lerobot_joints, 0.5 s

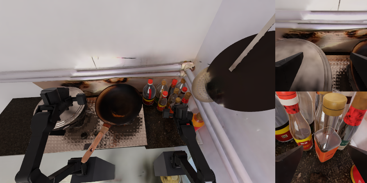R joints -1 51 37 -21 11 5, 300 -346 183, 80 -19 -57, -22 -98 3, 82. L joints -1 68 81 -42 -1 0, 357 307 358, 87 0 -49, 0 -100 0, 86. Camera -60 -62 885, 62 -3 -79, -6 -100 -2
{"right_j1.pos": -0.7, "right_j2.pos": 51.5, "right_j3.pos": 36.7, "right_j4.pos": -20.8, "right_j5.pos": 10.6, "right_j6.pos": 5.3, "right_grip.pos": 95, "left_j1.pos": -0.7, "left_j2.pos": 68.1, "left_j3.pos": 80.6, "left_j4.pos": -41.8, "left_j5.pos": -0.7, "left_j6.pos": -0.2, "left_grip.pos": 100}

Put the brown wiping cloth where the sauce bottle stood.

{"right_j1.pos": -1.5, "right_j2.pos": 41.7, "right_j3.pos": 21.5, "right_j4.pos": -36.9, "right_j5.pos": 0.6, "right_j6.pos": 1.1, "right_grip.pos": 95, "left_j1.pos": -0.7, "left_j2.pos": 68.1, "left_j3.pos": 80.6, "left_j4.pos": -41.8, "left_j5.pos": -0.7, "left_j6.pos": -0.2, "left_grip.pos": 100}
